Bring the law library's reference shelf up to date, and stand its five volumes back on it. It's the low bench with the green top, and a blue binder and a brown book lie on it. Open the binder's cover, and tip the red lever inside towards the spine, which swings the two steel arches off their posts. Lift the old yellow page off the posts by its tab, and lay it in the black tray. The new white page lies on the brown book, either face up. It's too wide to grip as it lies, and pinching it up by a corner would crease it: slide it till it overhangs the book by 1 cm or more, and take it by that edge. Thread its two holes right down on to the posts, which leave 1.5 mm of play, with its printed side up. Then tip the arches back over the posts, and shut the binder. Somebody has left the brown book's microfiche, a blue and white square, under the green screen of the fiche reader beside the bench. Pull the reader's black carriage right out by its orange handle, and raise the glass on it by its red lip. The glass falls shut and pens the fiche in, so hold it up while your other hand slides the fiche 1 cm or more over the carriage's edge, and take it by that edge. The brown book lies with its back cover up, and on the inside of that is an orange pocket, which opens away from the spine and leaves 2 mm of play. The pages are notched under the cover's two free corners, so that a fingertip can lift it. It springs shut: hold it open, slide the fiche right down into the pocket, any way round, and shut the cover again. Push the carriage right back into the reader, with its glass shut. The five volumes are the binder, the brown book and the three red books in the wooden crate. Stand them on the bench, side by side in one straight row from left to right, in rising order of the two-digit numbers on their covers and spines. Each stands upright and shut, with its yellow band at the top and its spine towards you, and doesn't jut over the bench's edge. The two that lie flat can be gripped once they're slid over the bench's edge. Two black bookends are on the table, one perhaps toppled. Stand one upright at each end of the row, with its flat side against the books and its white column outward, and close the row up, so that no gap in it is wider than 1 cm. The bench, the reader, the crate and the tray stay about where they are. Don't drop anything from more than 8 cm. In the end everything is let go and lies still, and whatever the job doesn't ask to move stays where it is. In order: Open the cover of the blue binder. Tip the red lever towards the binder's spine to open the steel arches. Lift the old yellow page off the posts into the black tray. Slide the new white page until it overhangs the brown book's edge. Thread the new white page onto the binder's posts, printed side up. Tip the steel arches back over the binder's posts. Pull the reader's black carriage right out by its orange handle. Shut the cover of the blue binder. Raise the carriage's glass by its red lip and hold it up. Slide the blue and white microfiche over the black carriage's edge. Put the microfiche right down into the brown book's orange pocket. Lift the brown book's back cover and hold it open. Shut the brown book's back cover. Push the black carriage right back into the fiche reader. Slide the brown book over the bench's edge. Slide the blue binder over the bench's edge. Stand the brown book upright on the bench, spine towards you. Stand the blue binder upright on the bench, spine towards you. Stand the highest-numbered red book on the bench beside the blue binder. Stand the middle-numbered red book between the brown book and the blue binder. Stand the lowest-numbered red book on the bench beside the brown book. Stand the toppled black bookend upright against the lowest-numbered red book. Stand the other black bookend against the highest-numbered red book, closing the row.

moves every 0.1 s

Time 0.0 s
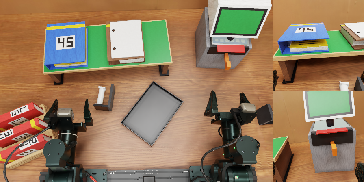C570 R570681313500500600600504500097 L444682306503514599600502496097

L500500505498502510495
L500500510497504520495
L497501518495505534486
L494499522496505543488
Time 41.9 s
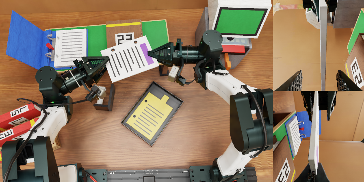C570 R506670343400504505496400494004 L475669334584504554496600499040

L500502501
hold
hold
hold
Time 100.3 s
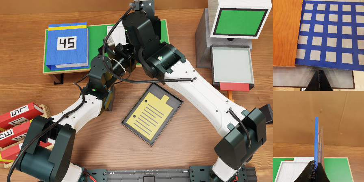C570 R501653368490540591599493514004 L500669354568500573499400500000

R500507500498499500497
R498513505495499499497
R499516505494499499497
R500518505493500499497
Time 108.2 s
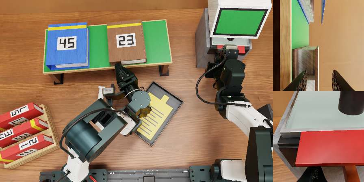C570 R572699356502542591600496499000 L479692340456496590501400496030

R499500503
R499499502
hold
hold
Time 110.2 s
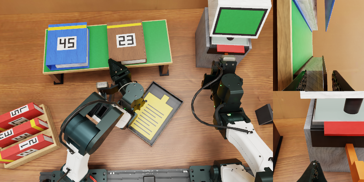C570 R566691344501537593600494502000 L473694346453497588504400499030

R501519486495502501500 L506492506503502497500
R501519486495502501500 L506493506503502498500
R501515489496501501500 L505494505503502498500
R501508493 L503496503
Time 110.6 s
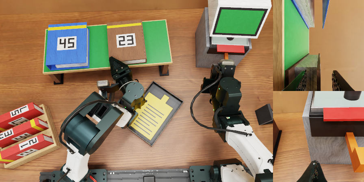C570 R566695341502541591600495501000 L474693348455496589502400497030

R501503496 L501499501
R500502498 L501500501
R500502499
hold
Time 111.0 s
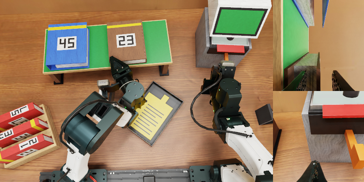C570 R566696340502541591600495500000 L474693348455496589502400496030

hold
hold
hold
L499500500500499500470
L499500500500499500470
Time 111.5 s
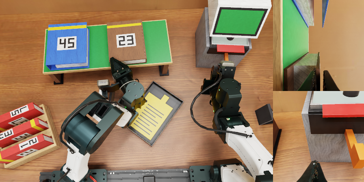C570 R566696340502541591600495500000 L474693348455496589502400496007

L499500499499499500491
hold
hold
hold
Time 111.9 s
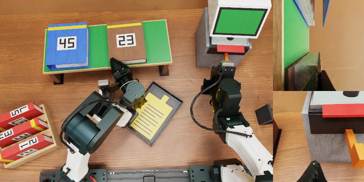C570 R566696340502541591600495500000 L474693348455496589502400496004

hold
hold
L513491494501511503497
L525485489501521507497
L525482488502527511497
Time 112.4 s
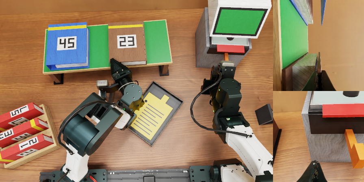C570 R566696340502541591600495500000 L474692347461495592505400497004

L524479490504531512497
L526483493504535509496
L527487494503537506496
L527494496502538503496
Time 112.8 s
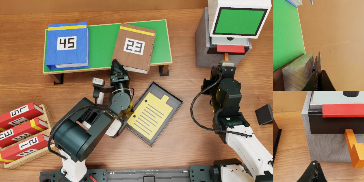C570 R566696340502541591600495500000 L477689345484492598512401494004

L529500496501539502496
L530503496500540501496
L530505494499540501497
L526501498500535501497
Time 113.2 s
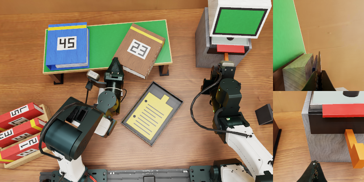C570 R566696340502541591600495500000 L477689348514492599509401490004

L522498502500530501497
L519498500501523501497
L517497499501518501497
L516498496501514501497
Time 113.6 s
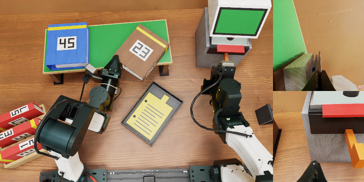C570 R566696340502541591600495500000 L477689350528492596508401490004

L515498495501511501496
L515498494501509501497
L515498494501508501497
L514498494501508501497
L514497494501508501497
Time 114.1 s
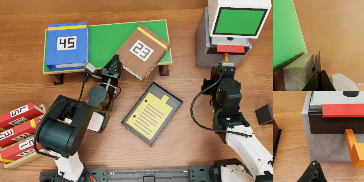C570 R566696340502541591600495500000 L478689351530493595507401490004

L513498495501508501497
L511498495501507501497
L508498496501505501497
L505498497
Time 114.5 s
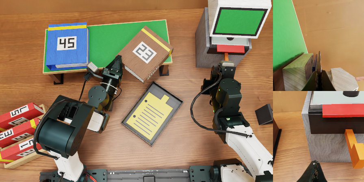C570 R566696340502541591600495500000 L480689350536492593507401489004

L502499498
hold
hold
hold
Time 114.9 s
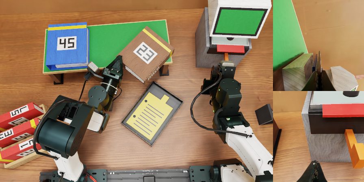C570 R566696340502541591600495500000 L481689350537492593508401489004

L499499499500499500525
L499500499500499500525
L498499500500498499516
L494497503501497498500
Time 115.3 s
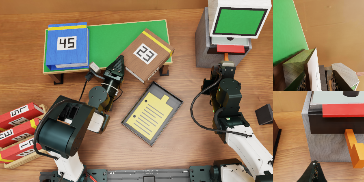C570 R566696340502541591600495500000 L482690349539493592509401489028

L494497503501496498500
L494498503500496498500
L494499503500497499500
L495499502500497499500
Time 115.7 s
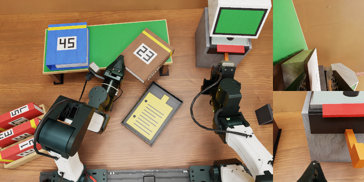C570 R566696340502541591600495500000 L482689349539493592508401488028

L491502488499498499500
L486505473497498500500
L485501460497501501500
L487494456499503501500
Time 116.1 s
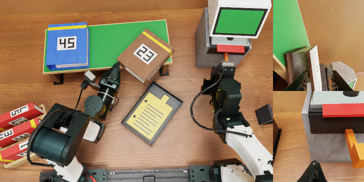C570 R566696340502541591600495500000 L478690341538494592509401490028

L485492461497505502500
L481493467494506505500
L476493472493508506500
L475491472494511505500
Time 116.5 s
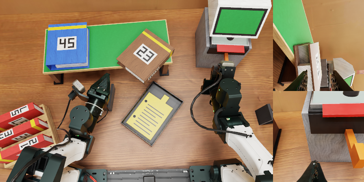C570 R566696340502541591600495500000 L469686329539503592512401498028

L466492479493511505500
L458491485492510504500
L445500496490506500500
L437502507490504496500
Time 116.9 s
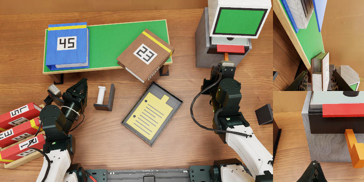C570 R566696340502541591600495500000 L447687326535517592512402513028

L427510518491500495500
L423514525493497494500
L448511530497499496500
L473507533
